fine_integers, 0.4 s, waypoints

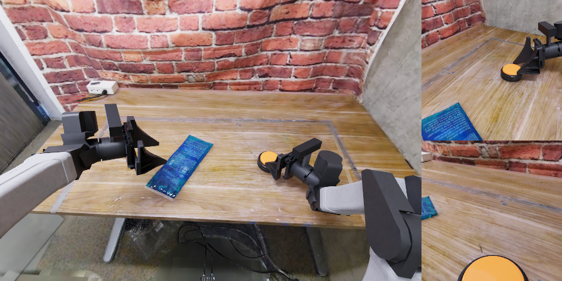R 496 -223 41, 83 51 -22, 52 -86 -4, 65. L 412 157 178, 45 -86 -25, -88 -47 2, 74. Camera 51 -4 616, 69 2 -73, 3 -100 0
49637,-22310,4055,-21294,-5609,-16925,6514,41211,15737,17785,17875,-10612,13682,7400

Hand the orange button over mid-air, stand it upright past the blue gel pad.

49993,-23000,3652,-21238,-5540,-17492,2378,41237,15740,17809,17869,-10617,13699,7400
